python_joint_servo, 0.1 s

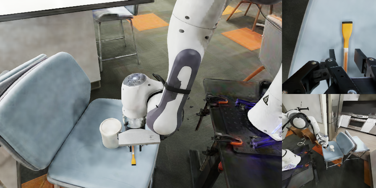R joints 8 44 2 -124 7 168 83, 508 97 52, -4 6 -100, 99 15 -3, 36. Camera 480 529 749, 3 -74 -67, -100 -8 4
arm.servo_j([0.133, 0.775, 0.038, -2.171, 0.119, 2.927, 1.448])
arm.gripper.move(0.036)

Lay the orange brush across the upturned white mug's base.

arm.servo_j([0.181, 0.837, -0.004, -2.134, 0.112, 2.973, 1.471])
